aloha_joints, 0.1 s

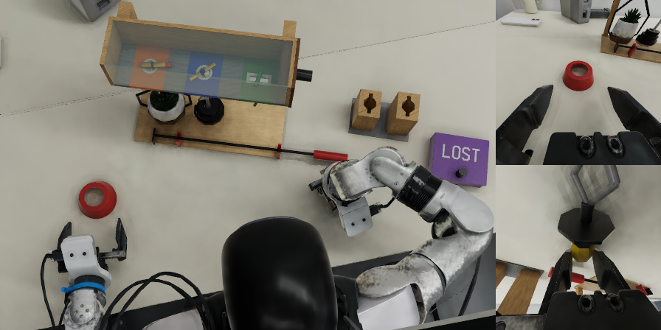R joints -49 -61 44 -15 -49 -55 66, 235 -141 14, 23 7 -97, -30 95 0, 26. L joints 36 59 2 -19 -54 -13 5, 218 271 37, 90 -6 -43, -6 -100 1, 79. Camera -5 42 1085, 27 -4 -96, -16 -99 0
[0.633, 1.021, 0.037, -0.330, -0.941, -0.223, 0.084, 0.99, -0.854, -1.063, 0.766, -0.261, -0.852, -0.966, 1.147, 0.32]

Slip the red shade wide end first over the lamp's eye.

[0.592, 1.018, 0.014, -0.307, -0.931, -0.213, 0.090, 1.00, -0.854, -1.063, 0.766, -0.261, -0.852, -0.966, 1.147, 0.00]
